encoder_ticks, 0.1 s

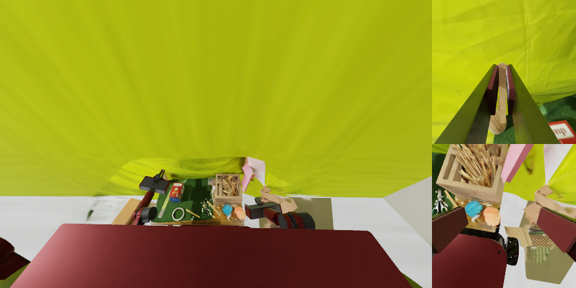R joints 86 -94 -95 -113 -1 78 -7, 369 -228 214, 52 9 -85, 18 -98 0, 92. L joints -73 -99 96 -96 -10 -4 32, 576 381 228, 99 -7 -12, -9 -97 -21, 9. Torso joints 348. Base. Camera 91 -1 965, 73 1 -68, 2 -100 1
3028,976,971,759,2038,2939,1966,92,1221,922,3142,955,1938,2005,2418,9,348,0,0,2048

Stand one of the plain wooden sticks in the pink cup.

3028,976,971,759,2038,2939,1966,92,1214,902,3123,970,1926,1971,2413,4,348,0,0,2048
